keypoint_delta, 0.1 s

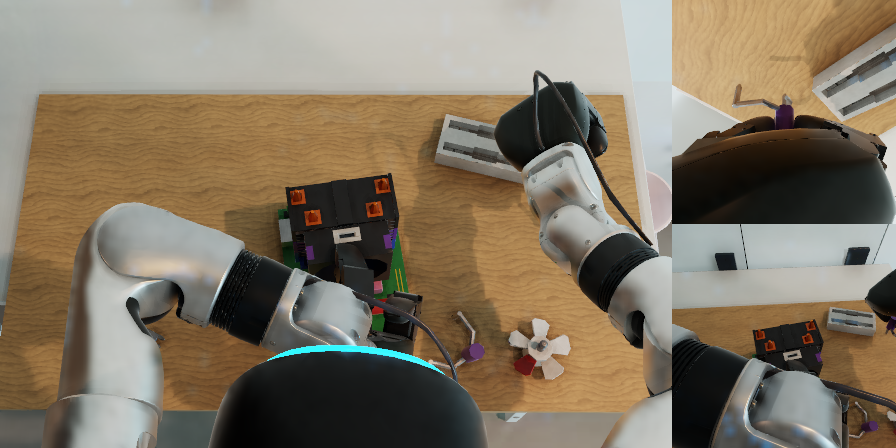R 219 780 388, 39 92 2, -50 19 85, 14, tips -30 75 133, -27 95 125, -56 40 57. L 10 714 269, 11 2 99, 1 100 -2, 2, tips -2 79 127, 2 87 129, 43 42 57. Camera 859, -1 92 38, 100 1 0

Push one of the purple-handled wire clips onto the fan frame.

R503486507455513486471507464i500500500m500500500 L500500500500495500500504500i500500500
